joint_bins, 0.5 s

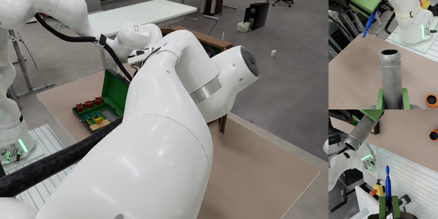R joints 46 -51 -34 -151 23 110 10, 286 -214 273, -19 71 -67, 3 -68 -73, 5. L joints -35 17 0 -102 -63 100 138, 368 -119 215, -57 -67 -47, -65 72 -24, 22. Camera -81 -697 720, 54 61 -58, 75 -66 0

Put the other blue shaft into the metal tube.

121 133 136 130 153 129 175 0 128 128 128 128 128 128 128 0
